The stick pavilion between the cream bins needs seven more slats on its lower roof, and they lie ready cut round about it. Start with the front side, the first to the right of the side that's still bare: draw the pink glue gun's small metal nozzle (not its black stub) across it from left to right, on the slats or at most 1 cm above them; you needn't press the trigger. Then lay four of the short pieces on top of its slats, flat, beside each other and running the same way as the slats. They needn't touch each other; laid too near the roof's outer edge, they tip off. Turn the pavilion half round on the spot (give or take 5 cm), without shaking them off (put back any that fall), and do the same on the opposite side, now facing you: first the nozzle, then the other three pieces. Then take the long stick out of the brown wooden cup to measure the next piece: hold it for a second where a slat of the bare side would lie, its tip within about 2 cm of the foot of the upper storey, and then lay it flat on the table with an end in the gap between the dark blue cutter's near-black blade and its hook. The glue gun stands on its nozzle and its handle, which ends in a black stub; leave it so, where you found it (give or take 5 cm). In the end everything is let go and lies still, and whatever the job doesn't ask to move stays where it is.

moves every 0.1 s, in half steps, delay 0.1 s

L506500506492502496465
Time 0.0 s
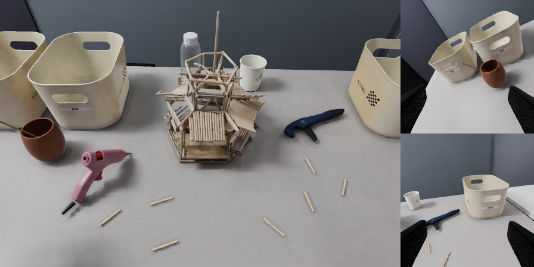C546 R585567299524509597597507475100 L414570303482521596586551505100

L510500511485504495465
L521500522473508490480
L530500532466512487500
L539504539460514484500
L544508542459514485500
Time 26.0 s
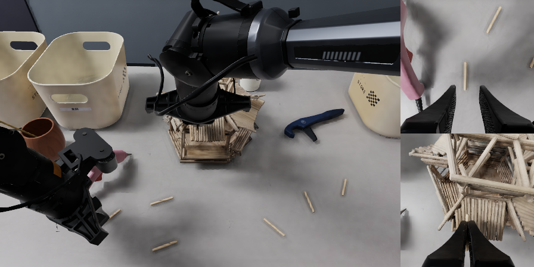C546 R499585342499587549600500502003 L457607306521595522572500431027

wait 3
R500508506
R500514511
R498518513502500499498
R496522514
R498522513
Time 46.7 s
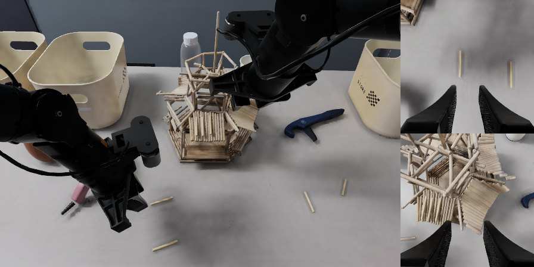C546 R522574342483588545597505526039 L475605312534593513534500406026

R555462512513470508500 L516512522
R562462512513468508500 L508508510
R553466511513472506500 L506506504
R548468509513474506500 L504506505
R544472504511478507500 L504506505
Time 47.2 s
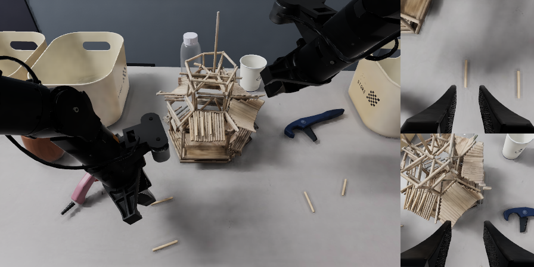C546 R535569345469583547589508544039 L477606315534593513534500406026

R540476500508478506500 L503506503
R531478498506480506500 L503504503
R522482496506484504500
R518482496506486504500
R514484497505488502500
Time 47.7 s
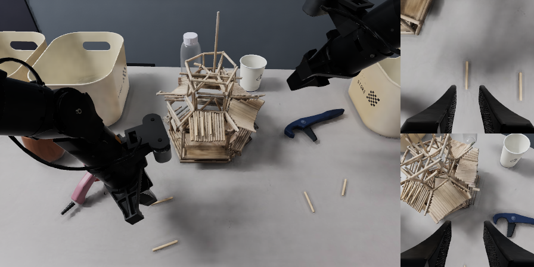C546 R543566347461579546583509555039 L478607316534593513534501406026

R511484496503490503500
R509484497503490503500
R509484497504490505500
R510484499506490504500
R504484501505494502500
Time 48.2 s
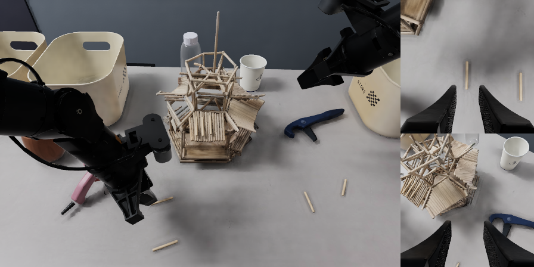C546 R547565347457578546580509560039 L478607316534593513534501406026

R499488498
R495490498
R495490498
R495490498
R495490498
R497490497
R497490499
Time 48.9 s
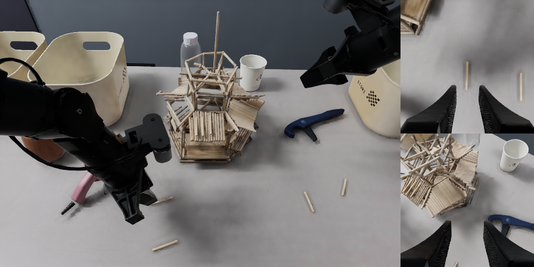C546 R547564347456577546579509561039 L478607316534593513534501406026

R498492501
R499494503
R501496502
hold
hold
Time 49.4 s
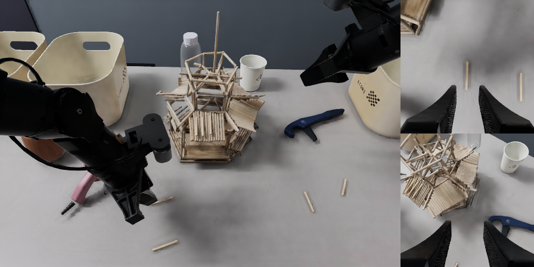C546 R547563346455577546578509562039 L478607316534593513534501406026

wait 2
L508520504
L515540507
L520552510
L520552508
L515540505
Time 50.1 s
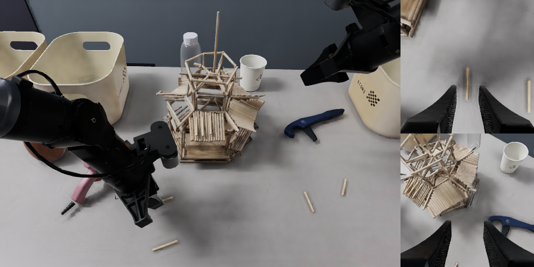C546 R547563346455577546578508562039 L480613317534593513534501406026

L510530503
L504518501
L499510498
L496510495498500501474
L496510495499500503474
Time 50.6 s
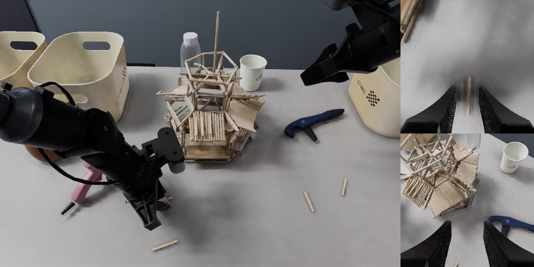C546 R547563346455577546578508562039 L483616318535593514535501406026

L495510493499502503489
L494510489
L494510489
L495510491
L495510491
L495510491
L495508491
L495508491
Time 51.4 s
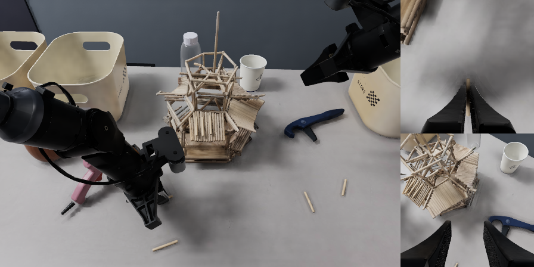C546 R547563346455577546578508562039 L483616319535592515534502406003

L490486489496498501499
L483466487
L492446494497484499499
L507428508501472496499
L520420520504460492499
L530416525505456490499
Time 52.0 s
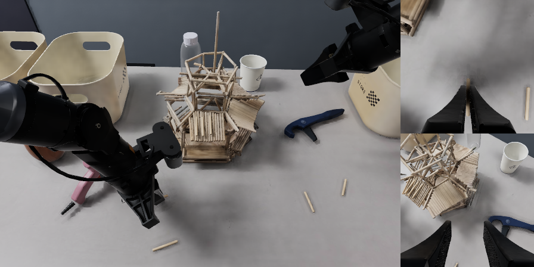C546 R547563346455577546578508562039 L482611317533593516543500409003

L532416529505452490499
L532416529505452490499
L531416527507452489499
L530414525507452491499
L533418527507452491499
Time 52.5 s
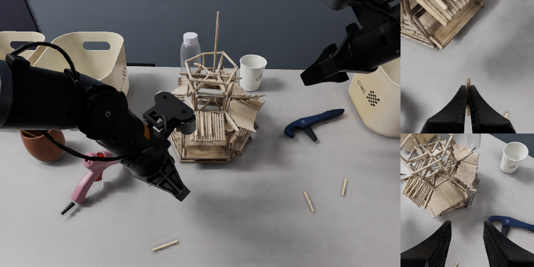C546 R547563346455577546578508562039 L488599320529592527569500427003

L533420528509450490499
L534430537510450492499
L534440543510450492499
L535454551511450494499
L536460555511450494499
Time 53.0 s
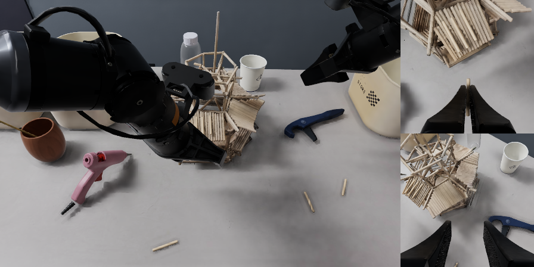C546 R547563346455577546578508562039 L495589326521590539588500453003

L540466558513450493499
L538470554513454495499
L525472542511466496499
L521474535509472497499
L518474534509474495499
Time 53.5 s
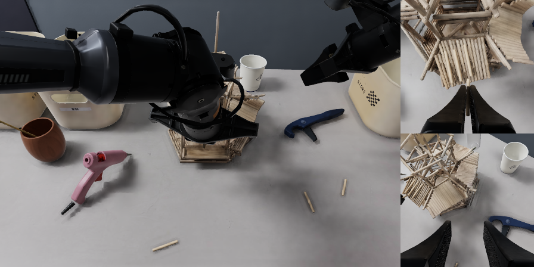C546 R547563346455577546578508562039 L503587334509587548598502479003

L520474531509476495499
L516474528509478497499
L511474526509482497499
L510474522509484497499
L508474523507484495499
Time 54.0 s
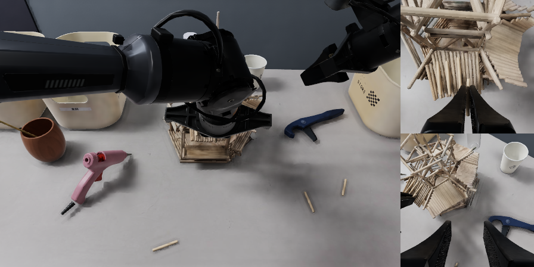C546 R547563346455577546578508562039 L508588338503586551600501492003

L510474522507484495499
L510474522509484497499
L504474518508488497499
L501472515508492497499
L498470513507496495499
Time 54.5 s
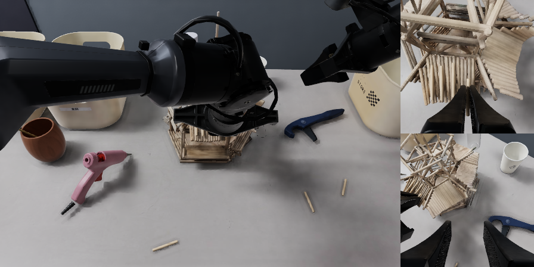C546 R547563346455577546578509562039 L510589340499585552600502499003

L498470511507496495499
L498470511507496495499
L498470511507496495499
L499474509505496496499
L498478507
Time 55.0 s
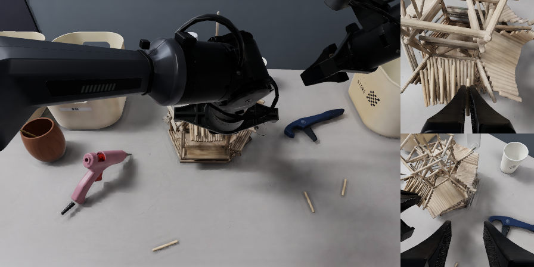C546 R547563346455577546578509562039 L510588341499585553600502500003

L498486505
L497494503
hold
hold
hold
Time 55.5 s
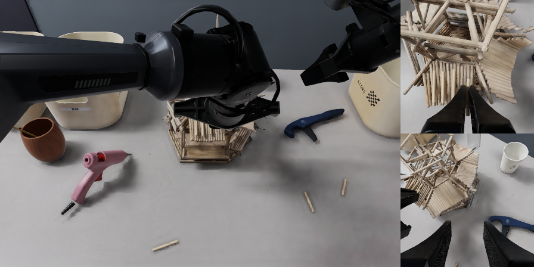C546 R547563346455577546578509562039 L510585342499584555600500501003

L498508505
L498514511
L498518513
L496522514
L500522513
L501526510
L503528509
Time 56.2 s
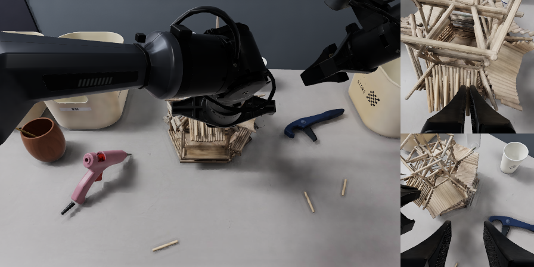C546 R547563346455577546578509562039 L509586343498584555600501502003

L503528508
L501526504
L501522502
L503518501
L503516501
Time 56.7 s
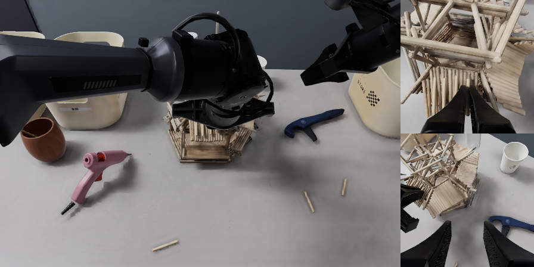C546 R547563346455577546578509562039 L509588344499584555600500502003

L503516501
L503514501
L500508500
hold
hold
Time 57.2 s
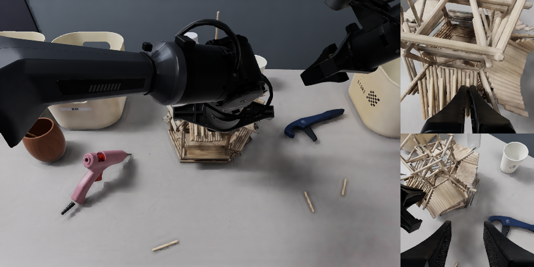C546 R547563346455577546578509562039 L509590345499584555600500501003

hold
L500502500500500500514
L500502500500500500508
hold
hold
hold
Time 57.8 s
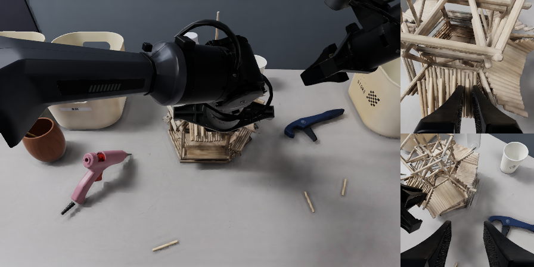C546 R547563346455577546578509562039 L509590345499584555600500501010

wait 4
L499488496
L498474494
L498458482
L500442470
L493414458503500497500
L488394449505502496500
L487394462516504497531
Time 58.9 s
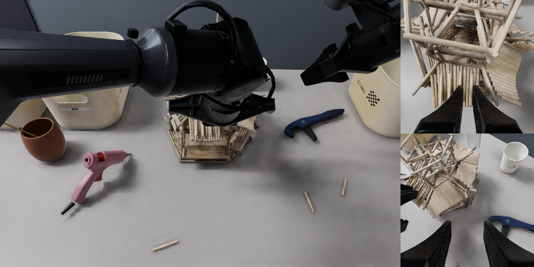C546 R547563346455577546578509562039 L508582341498583556600500503010

L484402478525502500531
L486408509535502502517
L485406535544500504500
L488420551542498504500
L493438553537498502500
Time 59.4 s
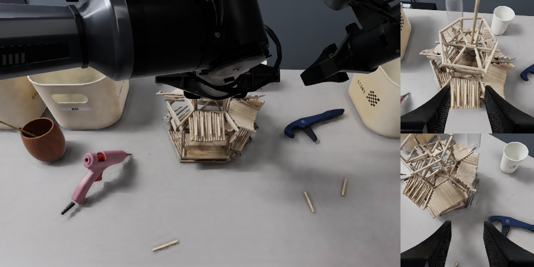C546 R547563346455577546578509562039 L505565341500572569600500501040

L500452549530498500500
L508464540523500498500
L510480535516500498500
L511488530512500498500
L511492526508500499500
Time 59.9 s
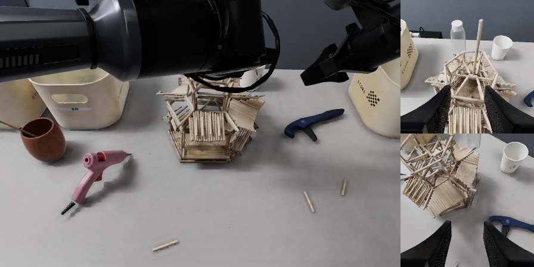C546 R547563346455577546578509562039 L504559350497558582600503502040

L511492524508500497500
L511492519508500497500
L511492519508500497500
L511492519506500498500
L509490518506500498500
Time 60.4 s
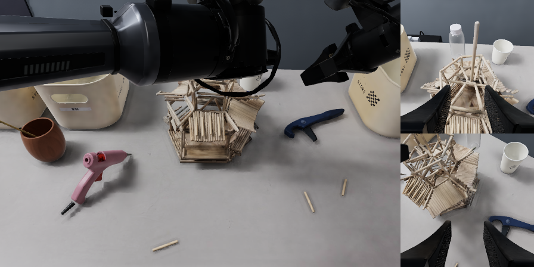C546 R547563346455577546578509562039 L506560354496555583600504503040

L507486513
L505484507
L506484504
L506484504
L506484504
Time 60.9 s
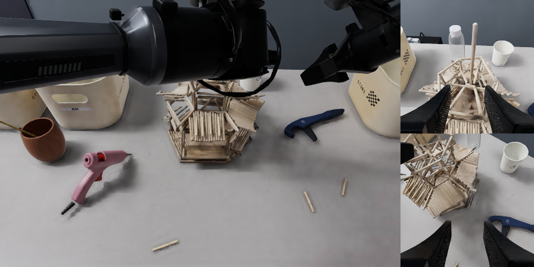C546 R547563346455577546578509562039 L506561355496554584600504503040

L503488503
L503494501
hold
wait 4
L500506513500494500491
L502512525500488500491
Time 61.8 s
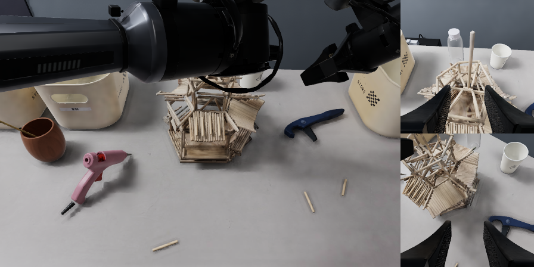C546 R547563346455577546578509562039 L507559356497553585600502503038

L498522537500484500486
L494528543499482503490
L487528541499486503495
L486526537499490503500
L487518524499494503495
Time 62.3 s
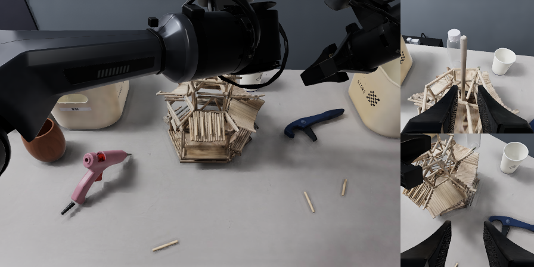C546 R547563346455577546578509562039 L508563364491553584600501510022

L491508512501496502495
L495502504501498502494
L496500501501498502495
L496502499499498503494
L496502499
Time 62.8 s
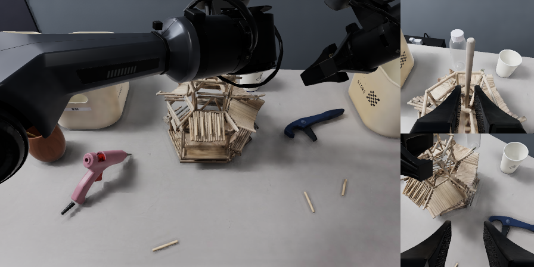C546 R547563346455577546578509562039 L507565366489553584599502512013

L497504499
L497504499
L496502501
L496502501
L498502501500498500492
L497502499500498500492
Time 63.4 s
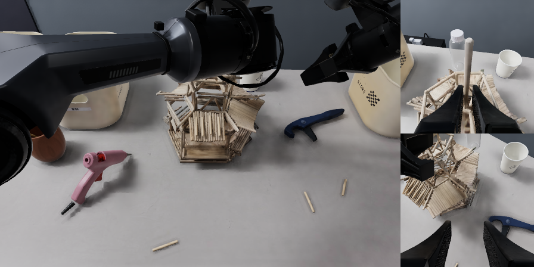C546 R547563346455577546578509562039 L507565366489553584599502512007

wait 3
L499490498
L497476499
L497464499
L499452498
L500456500
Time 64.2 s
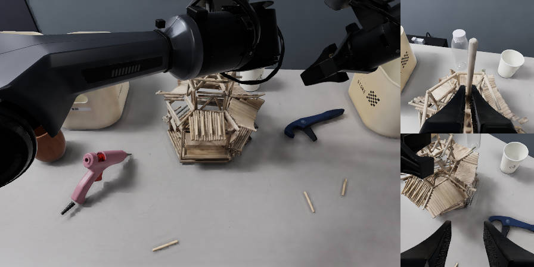C546 R547563346455577546578509562039 L507564366487554583599503513004

L500466500
L500476500
L502480499
L502480499
L502478499
L500480500
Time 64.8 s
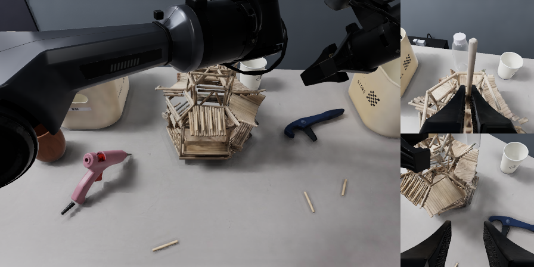C546 R547563346455577546578509562039 L507561366487554583599503513004

L500484500
L499488498
L499490498
L500494500
hold
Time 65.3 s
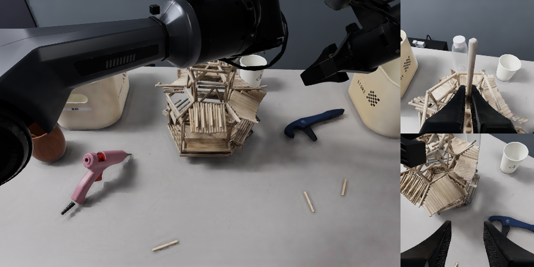C546 R547563346455577546578509562039 L507559366488553584599502513004

hold
hold
L502502499500510500497
L504502499500518500497
L506502498500530500497
L510504499500540500497
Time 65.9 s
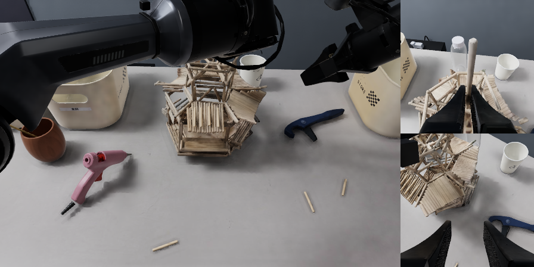C546 R547563346455577546578509562039 L506559366492553584600502508004

L512506498501546502497
L513506495501548502497
L513506495500548500497
L514504493500550500497
L514502493501550497497
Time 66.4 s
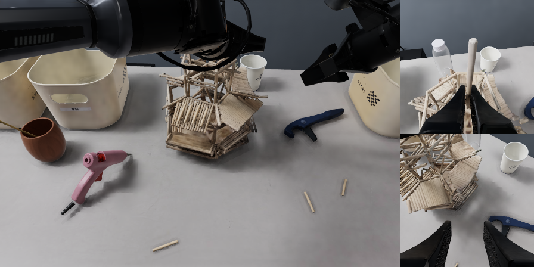C546 R547563346455577546578509562039 L507559365516553583598504478004

L514502493501548497497
L514500493501544497497
L513500493501538497497
L511498494503532497497
L511496496502528495497
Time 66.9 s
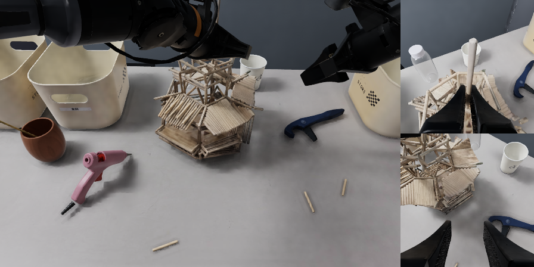C546 R547563346455577546578509562039 L507559364539555574587505451004

L511494496504524494497
L510494499504522494497
L508492499504520492497
L505492502504518494497
L503492503504518494497
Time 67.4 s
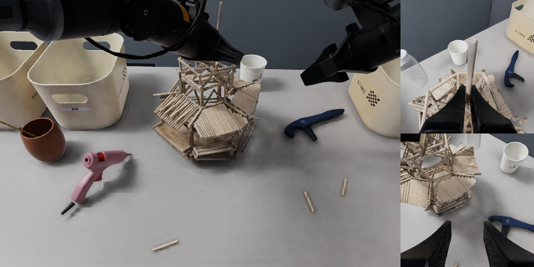C546 R547563346455577546578509562039 L508560363551556565577505436004

L501492504504518494497
L501494502502522495497
L500498500501526496497
L501498497499532496497
L504498499499538496497
